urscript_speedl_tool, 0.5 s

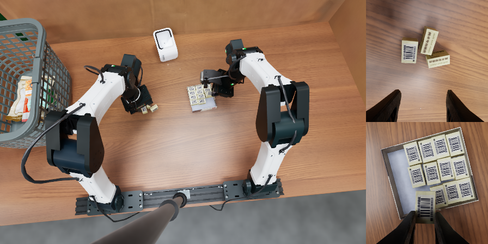R 118 752 377, -38 93 -1, 8 4 100, 19. L -160 745 312, 20 98 0, 88 -18 44, 45. Camera 824, -1 95 32, 100 1 0

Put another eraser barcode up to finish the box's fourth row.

speedl(in_tool([-0.026, 0.007, 0.013, 0.04, 0.07, -0.22]), a=5) # right
rq_move(224) # right
speedl(in_tool([0.017, 0.040, 0.032, 0.09, -0.10, -0.07]), a=5) # left
rq_move(144) # left
